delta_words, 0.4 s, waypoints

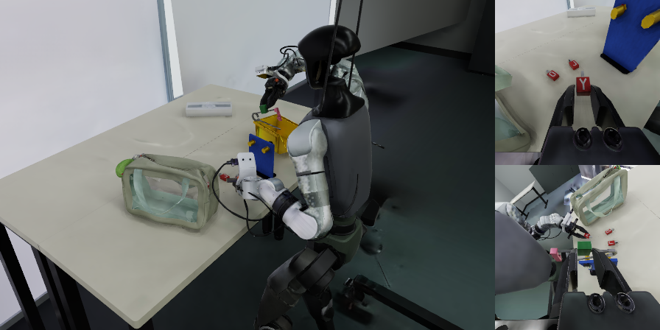R 58 535 1231, -42 46 -78, -68 41 60, 20. L -21 701 1075, -24 44 86, 97 8 23, 19. Camera 760, 0 52 86, 100 0 0

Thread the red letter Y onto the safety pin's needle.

R left 2 up 2 near 5 ccw 1 close 12 L right 23 up 29 away 12 tipaway 4 cw 17 tipright 1 close 12
